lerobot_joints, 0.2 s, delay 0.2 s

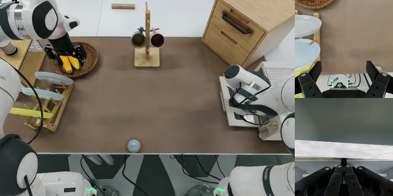R joints -15 0 8 -144 -57 130 -49, 442 -553 42, -2 -66 -75, 100 -3 0, 0. L joints 1 -11 -6 -108 -2 92 -1, 477 352 304, -8 -4 -100, -2 -100 4, 88. Camera -42 42 949, 48 -1 -88, -1 -100 1
{"right_j1.pos": -15.1, "right_j2.pos": 0.0, "right_j3.pos": 8.5, "right_j4.pos": -143.9, "right_j5.pos": -57.5, "right_j6.pos": 129.9, "right_j7.pos": -48.7, "right_grip.pos": 0, "left_j1.pos": 0.8, "left_j2.pos": -10.7, "left_j3.pos": -5.8, "left_j4.pos": -107.9, "left_j5.pos": -2.5, "left_j6.pos": 92.3, "left_j7.pos": -1.3, "left_grip.pos": 100}

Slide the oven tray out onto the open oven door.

{"right_j1.pos": -13.8, "right_j2.pos": -0.3, "right_j3.pos": 11.0, "right_j4.pos": -143.7, "right_j5.pos": -54.9, "right_j6.pos": 127.5, "right_j7.pos": -47.8, "right_grip.pos": 1, "left_j1.pos": 0.8, "left_j2.pos": -10.7, "left_j3.pos": -5.8, "left_j4.pos": -107.9, "left_j5.pos": -2.5, "left_j6.pos": 92.3, "left_j7.pos": -1.3, "left_grip.pos": 100}
